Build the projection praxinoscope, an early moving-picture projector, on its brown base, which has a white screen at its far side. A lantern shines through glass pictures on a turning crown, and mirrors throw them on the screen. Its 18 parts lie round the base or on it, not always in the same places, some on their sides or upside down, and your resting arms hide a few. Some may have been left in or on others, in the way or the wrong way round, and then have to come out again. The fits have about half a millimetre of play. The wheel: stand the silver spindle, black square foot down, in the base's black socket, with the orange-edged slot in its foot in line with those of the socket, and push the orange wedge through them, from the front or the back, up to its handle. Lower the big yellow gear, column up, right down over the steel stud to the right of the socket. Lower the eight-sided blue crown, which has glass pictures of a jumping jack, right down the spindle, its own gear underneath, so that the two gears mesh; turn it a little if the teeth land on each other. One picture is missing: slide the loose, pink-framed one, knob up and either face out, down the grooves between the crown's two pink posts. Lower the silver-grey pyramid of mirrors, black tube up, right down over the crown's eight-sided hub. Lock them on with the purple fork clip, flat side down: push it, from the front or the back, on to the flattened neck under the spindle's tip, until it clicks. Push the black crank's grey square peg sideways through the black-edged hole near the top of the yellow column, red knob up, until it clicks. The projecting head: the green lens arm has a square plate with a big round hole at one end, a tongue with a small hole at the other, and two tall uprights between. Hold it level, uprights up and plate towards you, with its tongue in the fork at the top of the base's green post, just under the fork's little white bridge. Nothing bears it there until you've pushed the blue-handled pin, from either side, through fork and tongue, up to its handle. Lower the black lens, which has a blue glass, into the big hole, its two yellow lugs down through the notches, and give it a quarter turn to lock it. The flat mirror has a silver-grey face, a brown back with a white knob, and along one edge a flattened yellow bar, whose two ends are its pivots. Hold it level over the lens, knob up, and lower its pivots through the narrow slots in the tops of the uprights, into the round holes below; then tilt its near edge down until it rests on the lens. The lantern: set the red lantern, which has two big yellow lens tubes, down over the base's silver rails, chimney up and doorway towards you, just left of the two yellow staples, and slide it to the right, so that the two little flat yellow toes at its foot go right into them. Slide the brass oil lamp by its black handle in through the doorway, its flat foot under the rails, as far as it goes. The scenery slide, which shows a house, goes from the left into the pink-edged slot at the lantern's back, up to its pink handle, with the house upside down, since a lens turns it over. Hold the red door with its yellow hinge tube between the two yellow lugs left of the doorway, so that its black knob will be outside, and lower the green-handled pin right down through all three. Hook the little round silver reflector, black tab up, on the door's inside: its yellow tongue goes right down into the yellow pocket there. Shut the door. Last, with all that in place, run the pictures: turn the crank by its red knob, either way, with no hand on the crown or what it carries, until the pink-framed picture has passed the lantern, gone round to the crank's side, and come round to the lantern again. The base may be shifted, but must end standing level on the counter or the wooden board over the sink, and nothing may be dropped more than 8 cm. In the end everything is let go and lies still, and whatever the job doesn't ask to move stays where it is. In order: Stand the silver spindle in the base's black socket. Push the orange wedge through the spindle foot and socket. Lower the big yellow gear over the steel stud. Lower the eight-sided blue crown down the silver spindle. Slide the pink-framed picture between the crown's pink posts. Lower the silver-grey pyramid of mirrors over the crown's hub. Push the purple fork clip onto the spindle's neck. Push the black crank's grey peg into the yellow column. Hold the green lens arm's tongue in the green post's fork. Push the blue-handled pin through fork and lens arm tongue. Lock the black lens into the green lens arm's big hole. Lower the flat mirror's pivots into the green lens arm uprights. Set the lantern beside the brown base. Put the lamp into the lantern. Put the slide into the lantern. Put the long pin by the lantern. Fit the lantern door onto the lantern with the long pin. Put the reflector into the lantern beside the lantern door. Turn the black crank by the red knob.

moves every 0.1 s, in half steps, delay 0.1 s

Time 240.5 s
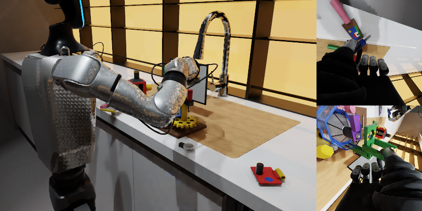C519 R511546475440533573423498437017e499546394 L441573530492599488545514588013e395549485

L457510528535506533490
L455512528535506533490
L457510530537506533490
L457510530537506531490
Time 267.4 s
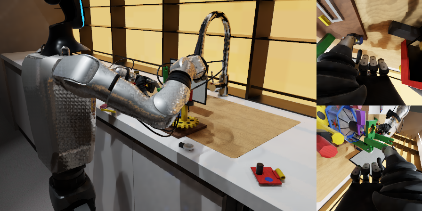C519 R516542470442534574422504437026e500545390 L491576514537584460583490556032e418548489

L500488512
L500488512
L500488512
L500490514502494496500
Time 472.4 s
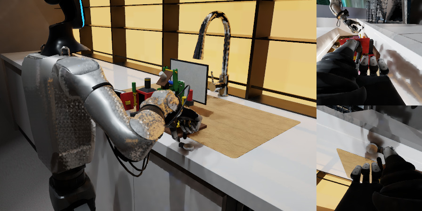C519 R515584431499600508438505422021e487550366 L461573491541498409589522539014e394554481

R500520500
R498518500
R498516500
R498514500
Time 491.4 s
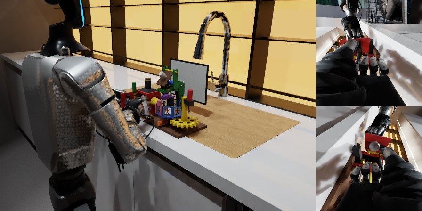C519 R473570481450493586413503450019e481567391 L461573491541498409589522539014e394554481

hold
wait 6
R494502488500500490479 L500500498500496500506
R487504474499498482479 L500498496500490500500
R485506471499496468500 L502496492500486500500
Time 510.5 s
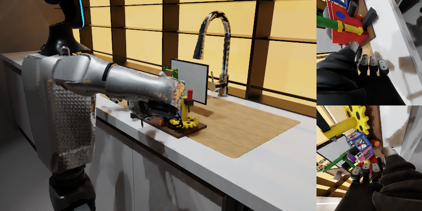C519 R491574456536585538532527409022e501533381 L467573504583529453523559577000e392543486

R498470494493536526500 L505508522485506519500
R500466494493536526500 L509508524487504518500
R504462494493536526500 L511510522487504516500
R510460496493536526500e503504516 L511510522487504516500
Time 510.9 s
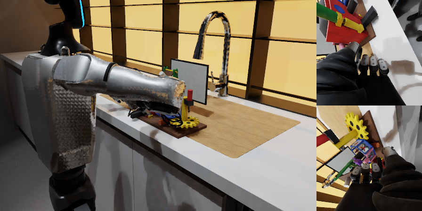C519 R491569455531591527510525404022e502533383 L470574506578532446522567571000e399542489

R522454497493536528500e502496510 L521514519483508523500
R532444499495534528500 L531518515479512529500
R540448499497526524500 L532530507477512533500
R542456501499516522500 L526540501479508535500
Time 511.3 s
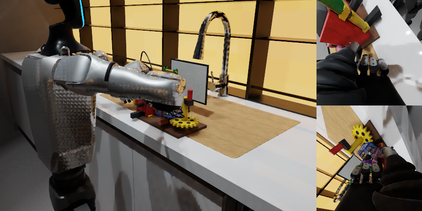C519 R496561453519597517483520403022e502531383 L477577506565536433518578560000e413540491

R540462503499508520500 L512528504487502522500
R540458507501506518500 L498510512496496510500
R542460507503504518500 L496494514
R546462504503502520500 L504488508
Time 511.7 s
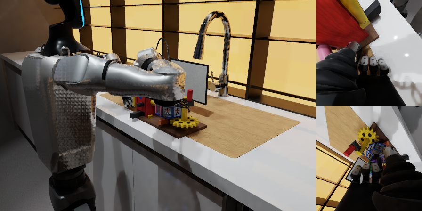C519 R502556453509599514476516404022e502527381 L479582506560539430510583555000e422539491

R546464502503500522500 L504486508
R546462502503500522500 L504486508
R544464500505500522500 L504488506
R546466496505500522500 L504490506
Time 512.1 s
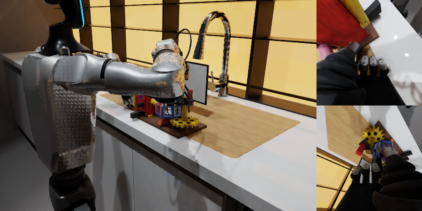C519 R511552453495599514473512404022e501525380 L479581506560539430511583555000e422539491

R544466494505500522500 L502494502
R542466495505500520500 L502496502
R528474499504500514500
R522478497504500512500
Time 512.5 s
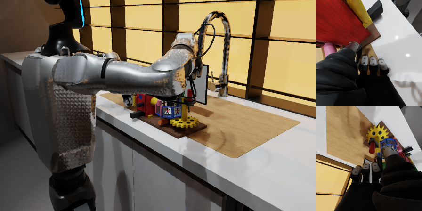C519 R518549451484598514470509405022e502524381 L479580507561538431511583555000e422538491

R520478497506500510500
R520476497506500510500
R512478500506500508500
R508480502506500506500
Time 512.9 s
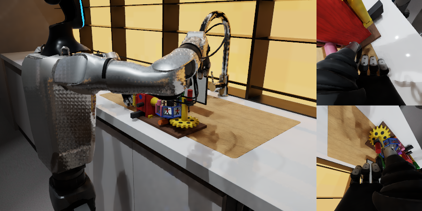C519 R522548450479597515469508405022e502524382 L479580507561538431511583555000e422538491

R508480502506500506500
R512480500506498508500
R512478500506498508500
R510480500506498506500
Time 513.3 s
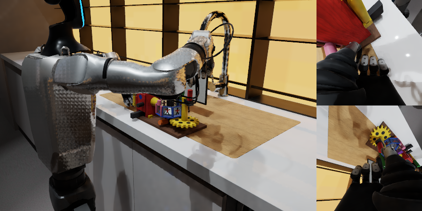C519 R524547449476596515468507405022e502524382 L479580507561538431511583555000e422538491

R504482502506500504500
R500484504
R498484506
R498484506
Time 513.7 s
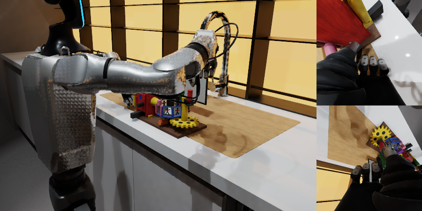C519 R525547449474595516467507406022e502524383 L479580507561538431511583555000e422538491

R498484506
R498484506
R498488504
R498492502
R498496502
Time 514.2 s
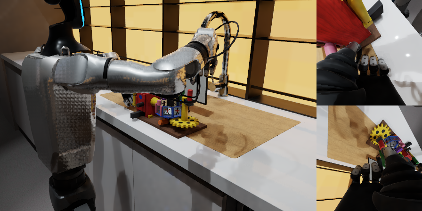C519 R525545449474595518468508406022e502524383 L479580507561538431511583555000e422538491

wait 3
L502500494
L506500490
L506500490
L506500490
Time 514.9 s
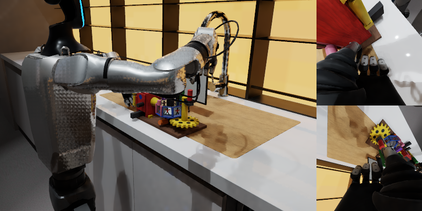C519 R525545449474595518468509406022e502524383 L480580506561538431511582556000e422538491

L506502490
L508502488
L508502488
L506502490
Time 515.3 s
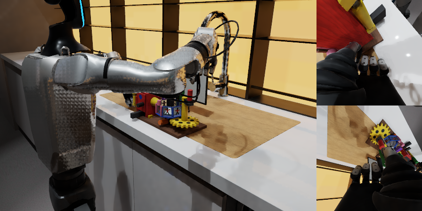C519 R525545449474595518468509406022e502524383 L481580504561538431511582556000e423539491

L506502490
L506502490
L506502488
L504502490
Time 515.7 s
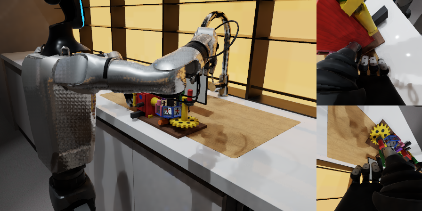C519 R525545449474595518468509406022e502524383 L482580504562540432510582557000e424539491

L504502490
L502502490
L502502490
L502502490
L502502490
L502502490
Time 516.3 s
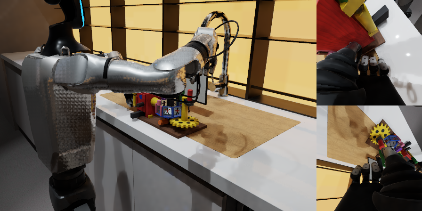C519 R525545449474595518468509406022e502524383 L482580504562540432510582557000e424539491

L500500500500500500500
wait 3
L494502504
L490502508
L486502512498502500500
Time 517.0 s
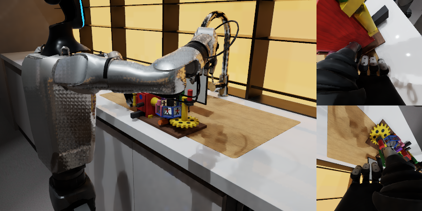C519 R525545449474595518468509406022e502524383 L482580503562539432510582557000e423539491

L485502519
L483504523
L483500529504498500500
L485500525
